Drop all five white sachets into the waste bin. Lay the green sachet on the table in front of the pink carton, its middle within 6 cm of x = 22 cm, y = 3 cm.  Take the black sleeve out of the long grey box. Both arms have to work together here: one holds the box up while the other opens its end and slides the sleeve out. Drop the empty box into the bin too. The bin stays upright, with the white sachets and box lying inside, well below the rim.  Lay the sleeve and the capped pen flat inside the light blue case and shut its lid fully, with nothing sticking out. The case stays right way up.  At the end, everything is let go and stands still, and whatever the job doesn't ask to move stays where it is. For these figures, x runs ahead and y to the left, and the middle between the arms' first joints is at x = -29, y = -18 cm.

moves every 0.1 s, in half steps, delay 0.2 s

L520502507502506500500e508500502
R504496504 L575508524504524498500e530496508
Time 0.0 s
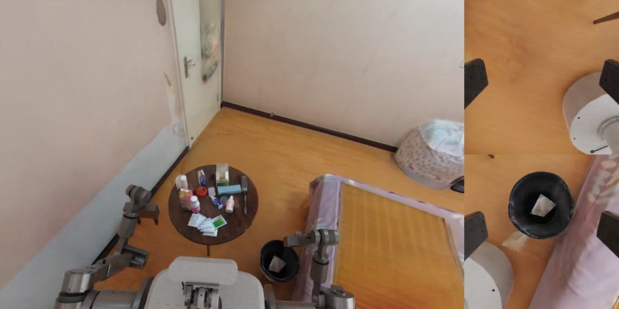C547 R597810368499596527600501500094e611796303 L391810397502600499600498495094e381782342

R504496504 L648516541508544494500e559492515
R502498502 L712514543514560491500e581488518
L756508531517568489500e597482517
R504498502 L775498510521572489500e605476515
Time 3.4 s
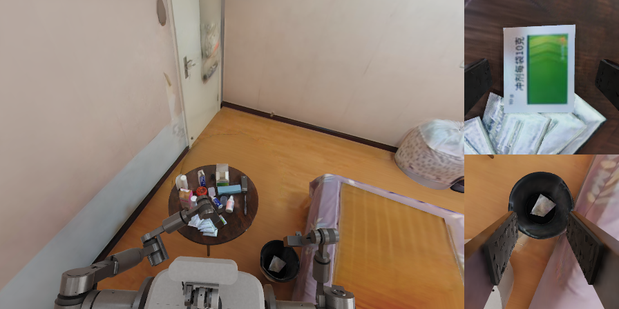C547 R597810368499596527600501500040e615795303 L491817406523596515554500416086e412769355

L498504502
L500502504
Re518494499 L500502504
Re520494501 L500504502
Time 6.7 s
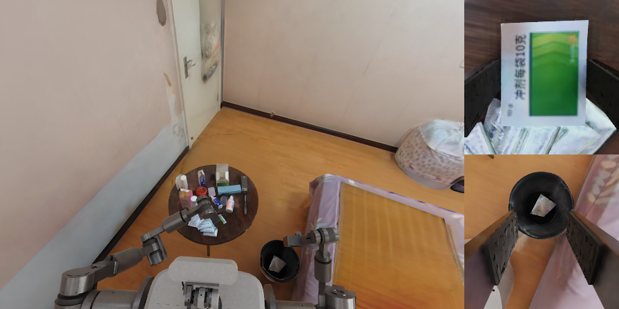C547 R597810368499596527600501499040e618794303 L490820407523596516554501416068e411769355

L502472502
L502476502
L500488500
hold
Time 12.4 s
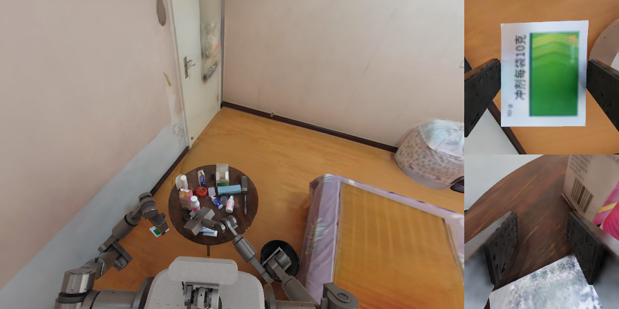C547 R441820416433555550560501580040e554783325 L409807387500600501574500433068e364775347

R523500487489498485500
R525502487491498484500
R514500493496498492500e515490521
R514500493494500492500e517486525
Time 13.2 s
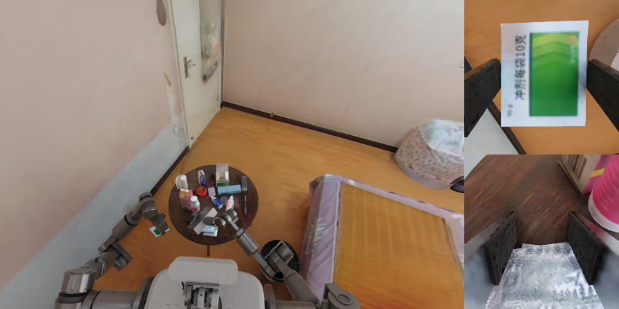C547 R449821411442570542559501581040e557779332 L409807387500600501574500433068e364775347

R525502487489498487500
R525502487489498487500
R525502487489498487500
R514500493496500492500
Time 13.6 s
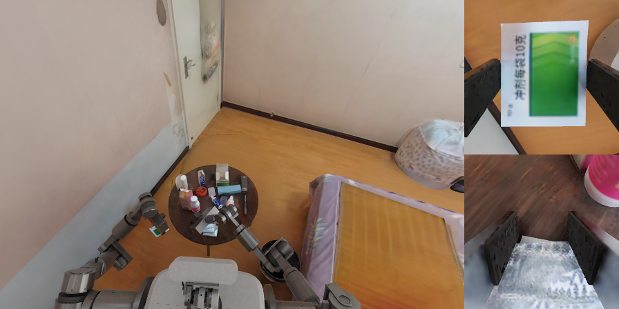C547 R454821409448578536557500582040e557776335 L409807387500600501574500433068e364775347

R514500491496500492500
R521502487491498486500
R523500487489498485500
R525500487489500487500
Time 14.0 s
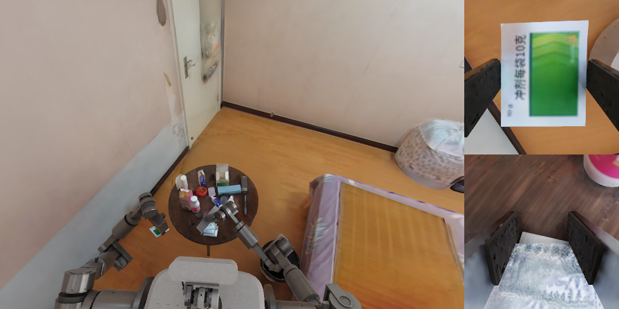C547 R459821406455584530557501582040e556773338 L409807387500600501574500433068e364775347

R514500491496500492500
R514500491496500492500
R521500487491498488500
R525500487489498487500
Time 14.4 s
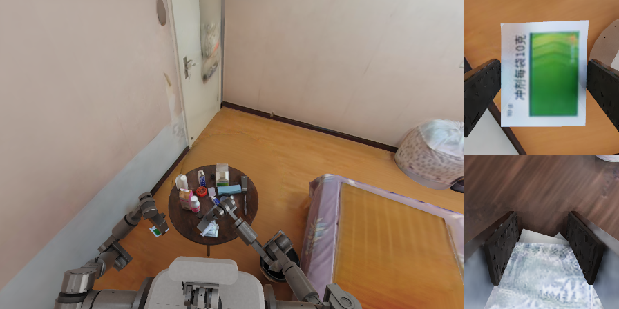C547 R463822404463589525556501583040e555769340 L409807387500600501574500433068e364775347

R525502487489498485500
R525500489491506488500
R523498489494512492500
R524500491496512492500
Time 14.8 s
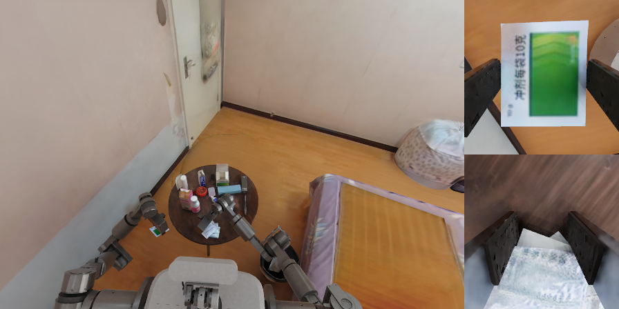C547 R468822401471594518555501584040e553765343 L409807387500600501574500433068e364775347

R524500493498520496500e497514486
R526500493498530500500e501524480
R516502493500520500500
R516502491500514500500
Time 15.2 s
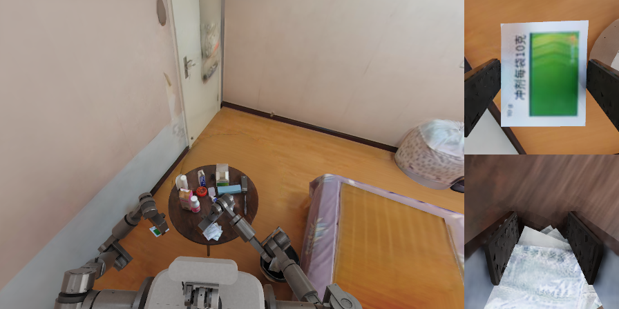C547 R474822399479596518567501574040e553766342 L409807387500600501574500433068e364775347

R521502487500518500500
R525502487500518500500
R516500493500510500500
R513502489
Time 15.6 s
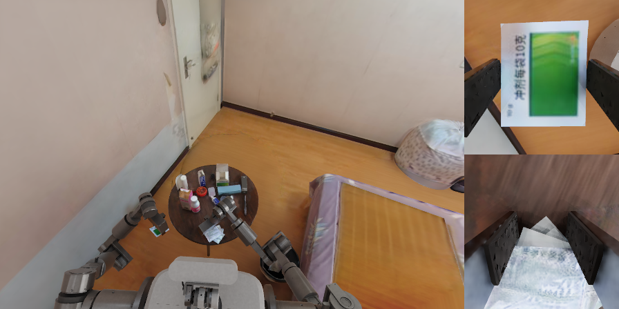C547 R478822397481596521577501564040e554770339 L409807387500600501574500433068e364775347

R515500481
R519502479500502500500
R519502479
R519502479
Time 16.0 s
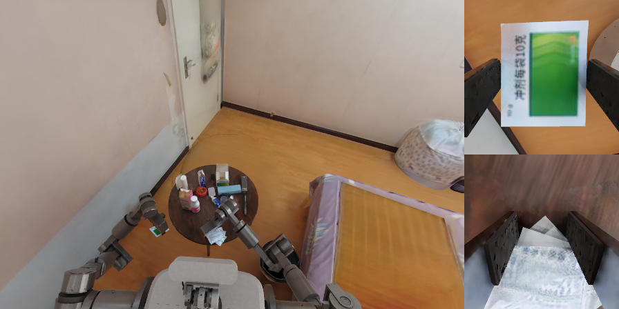C547 R481822394482596522579501562040e556772338 L409807387500600501574500433068e364775347

R519502481498502500500
R517500481
R515500483
R506490494
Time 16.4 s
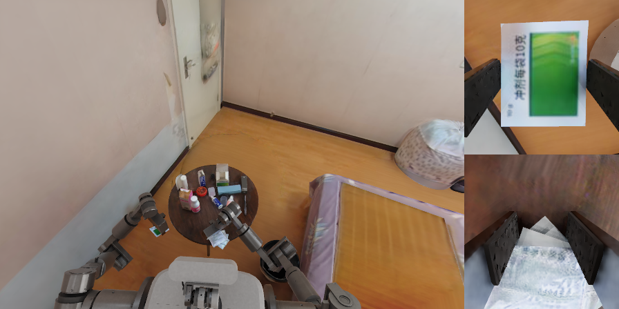C547 R485822390482596522580501561040e560776336 L409807387500600501574500433068e364775347

R500478502
R496472504
R496472506
R496472504
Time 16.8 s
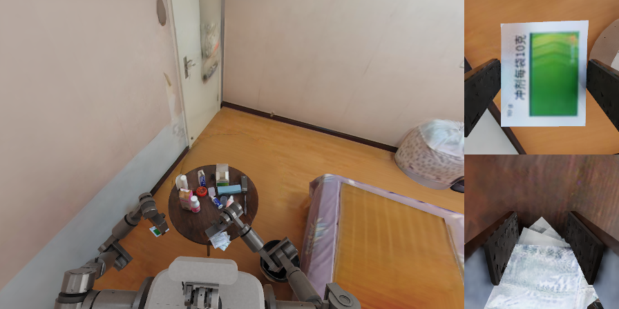C547 R487820389483596521580501560040e561776336 L409807387500600501574500433068e364775347

R496472504
R496476504
R498488502
hold
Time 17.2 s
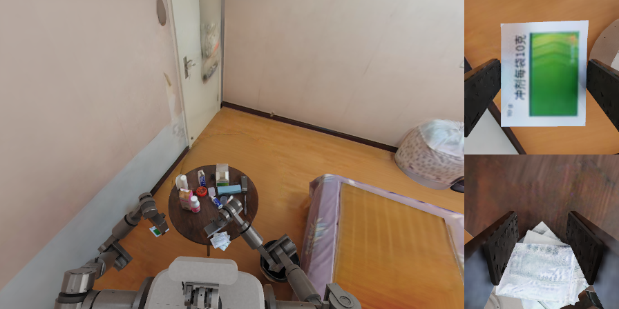C547 R487814390483596521580501560040e560773338 L409807387500600501574500433068e364775347

hold
hold
L514506509504496498500e508504498
L552520533512484493500e528516495
L591530560523470487500e551526487
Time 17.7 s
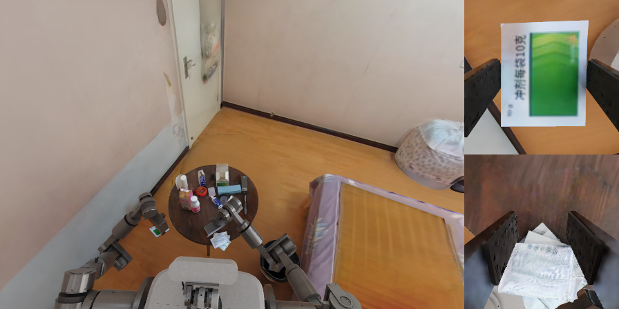C547 R486813390483596522580501560040e559773339 L410807387501600501575501434068e365776347

L614530574531466480500e565534481
L616520576531468480500e567532479
L599508563527474483500e559524483
L562502539517484487500e537516486
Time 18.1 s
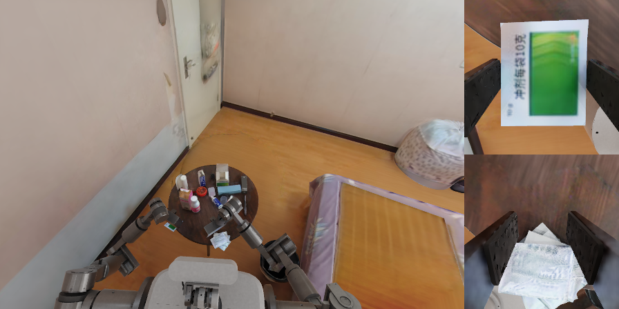C547 R486813390483596522580501560040e559773339 L429813400509597521588502452068e374781344

L523502513506494496500e514506495
L504500502
hold
hold
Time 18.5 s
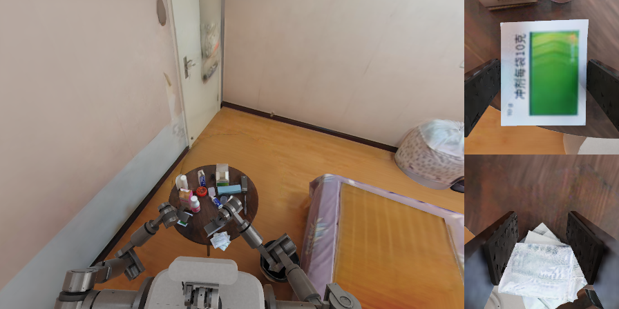C547 R486813390483596521580501560040e559773339 L440813407513594532592500461068e382784342

hold
R505498490506498498500 L500502500500500500505
R511498479512496495500 L500506500
R513500475512494493500 L500508500
R513500475512492493500 L500508500
R511498477512492495500 L500508500
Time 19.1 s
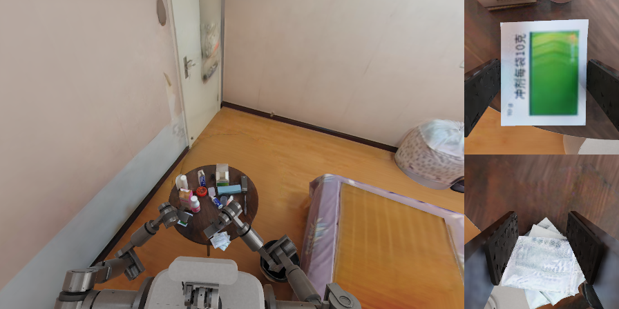C547 R487811387483595526578497562040e560775337 L441814407514594532592500461068e382784342

R513498477510494496500 L500508500
R513498477510494494500 L500508500
R513500475512492493500 L500508500
R513500475512492495500 L500508500
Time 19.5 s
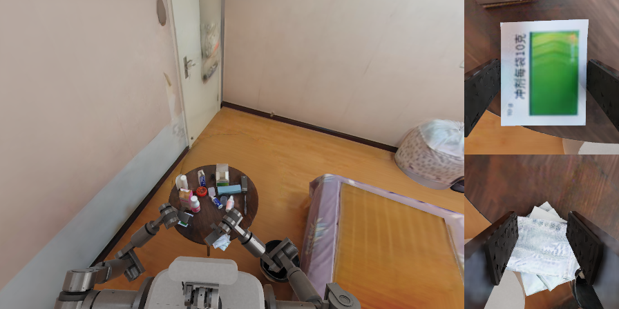C547 R489811382486593533575488566040e563778335 L441815407514594532592500461068e382785341

R513498477512494495500 L500508500
R511498477512494495500 L500508500
R511498475512494495500 L500508498
R513498475512494495500 L500508498
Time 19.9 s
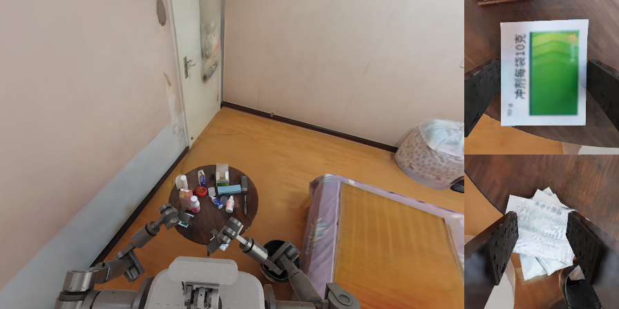C547 R492810377487590541570479568040e566780333 L441817407514594532592499461068e382785340

R513500475512492493500 L500508500
R513500477510492494500 L500508500
R511500477512492495500 L500506500
R511502477514492495500 L500504500
